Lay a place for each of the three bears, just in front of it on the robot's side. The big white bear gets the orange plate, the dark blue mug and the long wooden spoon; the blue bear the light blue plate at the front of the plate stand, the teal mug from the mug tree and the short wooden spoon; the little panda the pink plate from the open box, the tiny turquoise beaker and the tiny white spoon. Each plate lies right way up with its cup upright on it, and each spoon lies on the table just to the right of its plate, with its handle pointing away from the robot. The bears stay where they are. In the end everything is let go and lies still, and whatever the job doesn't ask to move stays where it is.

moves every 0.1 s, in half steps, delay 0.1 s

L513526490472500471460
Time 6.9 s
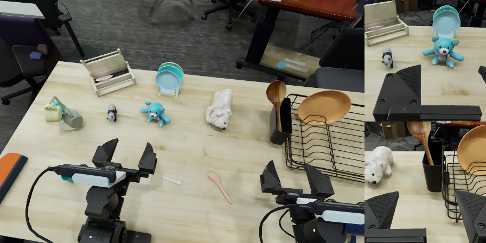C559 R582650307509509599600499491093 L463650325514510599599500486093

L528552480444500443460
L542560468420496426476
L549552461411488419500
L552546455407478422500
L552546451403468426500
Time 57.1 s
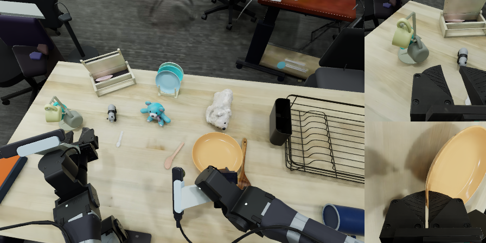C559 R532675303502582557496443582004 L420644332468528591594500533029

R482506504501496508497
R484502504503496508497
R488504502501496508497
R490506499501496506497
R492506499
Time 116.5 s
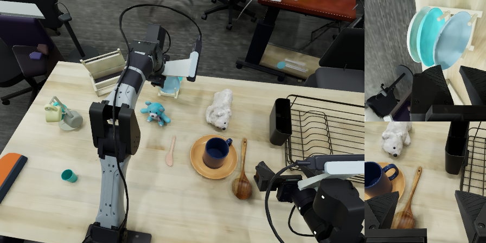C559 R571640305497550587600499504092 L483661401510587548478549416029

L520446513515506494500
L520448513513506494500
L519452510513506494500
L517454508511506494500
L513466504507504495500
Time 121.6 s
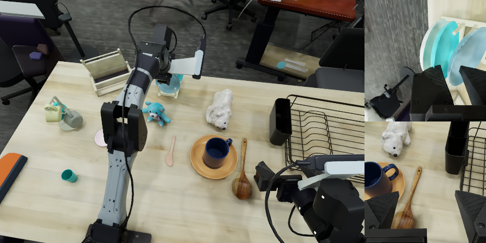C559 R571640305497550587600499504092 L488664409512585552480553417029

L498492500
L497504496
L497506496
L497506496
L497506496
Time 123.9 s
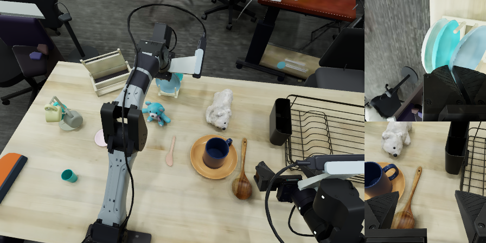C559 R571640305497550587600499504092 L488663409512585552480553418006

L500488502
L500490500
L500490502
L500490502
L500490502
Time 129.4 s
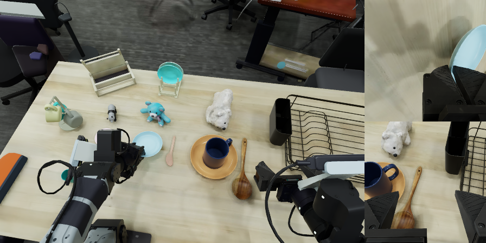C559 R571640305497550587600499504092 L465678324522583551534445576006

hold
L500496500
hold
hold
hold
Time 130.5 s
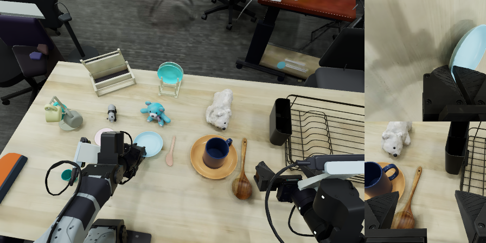C559 R571640305497550587600499504092 L465683326522582552533443575006

L501512508
L499502506502500502514
L500502502500500502511
L500504500498500502508
L500506498
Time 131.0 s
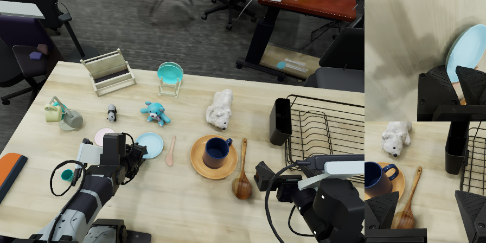C559 R571640305497550587600499504092 L465685327521582553533443575017

L500506498
L500504498
hold
hold
hold
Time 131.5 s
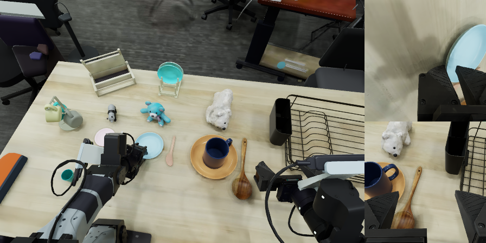C559 R571640305497550587600499504092 L465686327521582553534443575017

hold
L496484472490504501500
L492470443482508502500
L468446438486516516500
L446430445495522527500
L400442443494530549500
L366462433489536566500
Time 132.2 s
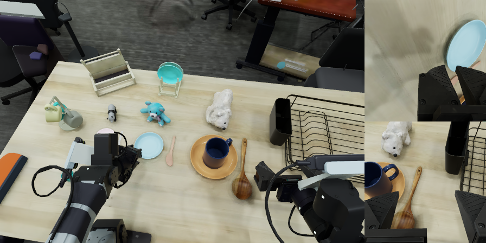C559 R571640305497550587600499504092 L460677321516585550541448575017

L341472426482536575540
L339470427478536578540
L339462429476534576533
L342456434475532572513
L351458443478524561507
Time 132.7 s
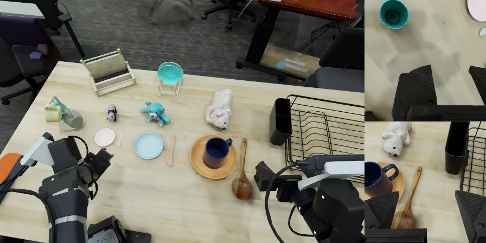C559 R571640305497550587600499504092 L428672309484589542563477574064

L363464454481516551500
L408492476486512532500
L443512497492508515500
L471510510497506508500
L485504508501504506500
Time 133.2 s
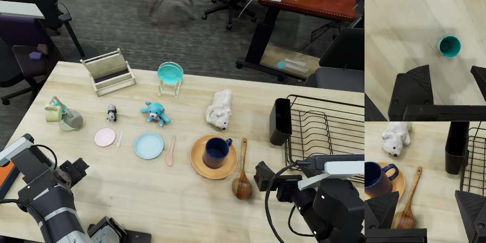C559 R571640305497550587600499504092 L409671301467588533568499573068

L490498503501502506500
L492496501503502506500
L494496501
L496496501
L496496501
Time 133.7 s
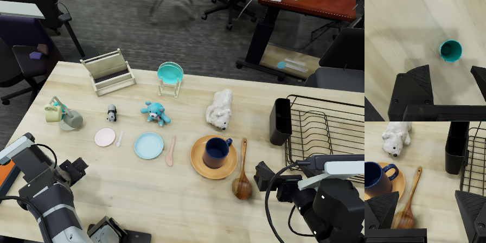C559 R571640305497550587600499504092 L407672302466588533569500572068

L496494501
hold
hold
hold
hold
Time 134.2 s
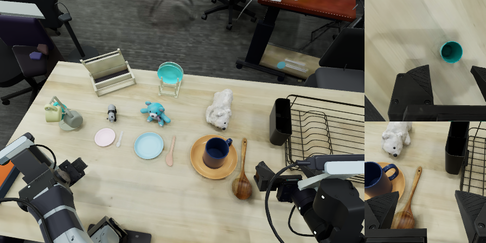C559 R571640305497550587600499504092 L407672302465587533569501572068

L490510515502500502495
L480518531507500505495
L476534535506500503494
L476542533504500501494
L483546524500500498494
L490546517497500496500
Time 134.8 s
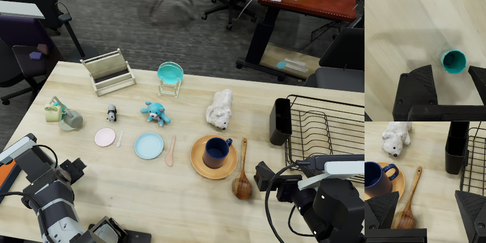C559 R571640305497550587600499504092 L404678305464587534569501572059

L496530513
L499516510
L499504510502500500495
L501504508502500500495
L503506506500500498494
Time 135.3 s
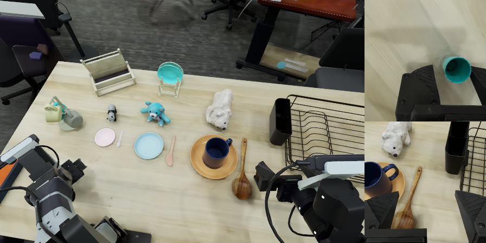C559 R571640305497550587600499504092 L402682306465587533569501572054

L504506503500500498494
L504506503500500498494
L504504501500500498494
L502504500500500498494
L502502500500500498494
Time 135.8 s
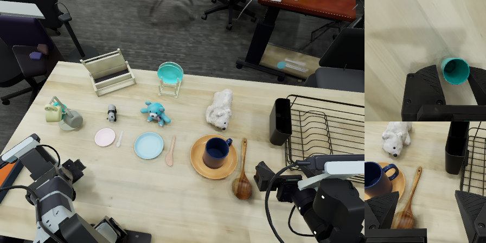C559 R571640305497550587600499504092 L403682307465587534570500572043

L502502500500500498494
L500500500500500500494
L500500500500500500494
L500500500500500500495
L500500500500500500495
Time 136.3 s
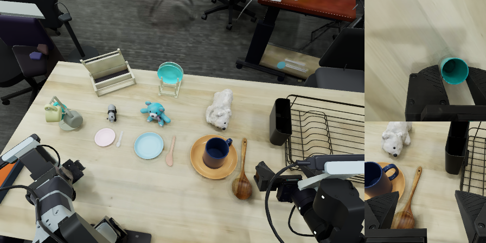C559 R571640305497550587600499504092 L403683307465588533570500572038

L500500500500500500507
hold
hold
hold
L509476493496500497500
L518452485493500491500
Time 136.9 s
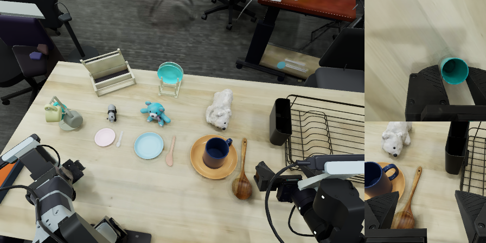C559 R571640305497550587600499504092 L403683306465588533570500572038

L530432528495516493500
L537418578502532498500
L553436622504546499500
L565464639502552498500
L573484640500552500500
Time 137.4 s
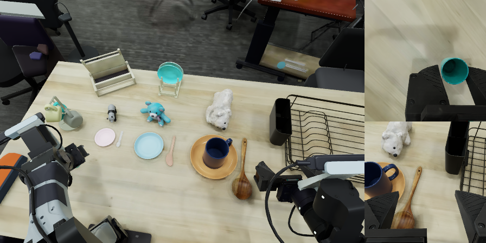C559 R571640305497550587600499504092 L409672320473588538581499558038

L573484640503548504500
L560476635509542507500
L550470631513536510500
L528492587511522509500
L515514549507514505500
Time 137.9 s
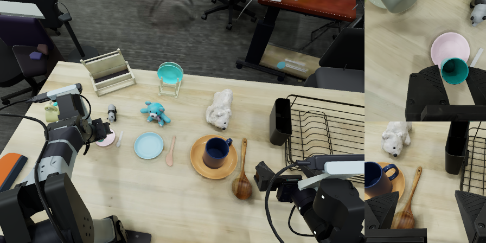C559 R571640305497550587600499504092 L425673344487589544595498531038

L499512520503506504500
L495508509
L497502504
L497498504
L496500503
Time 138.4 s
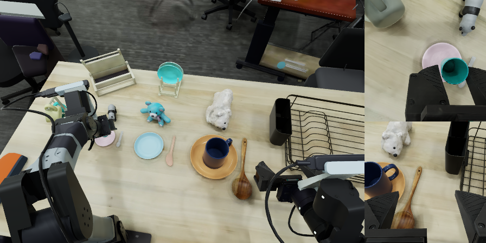C559 R571640305497550587600499504092 L427675348488588546596498528038

L496500501
L496500501
hold
hold
L489512506502500502500
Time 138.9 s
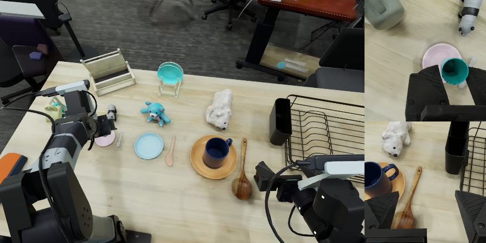C559 R571640305497550587600499504092 L427675348488588546596499527038

L481522513506500503500
L484536504502500502500
L489542495498498500500
L496524499
L496508503
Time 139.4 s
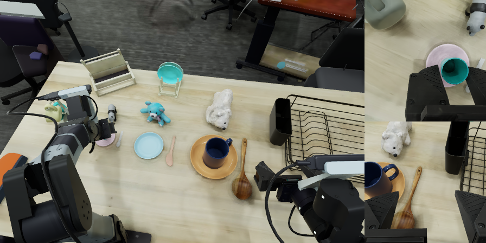C559 R571640305497550587600499504092 L425681348488588545596500526038

L495496505504498499518
L495494505504498499518
L496496501502498500512
hold
hold
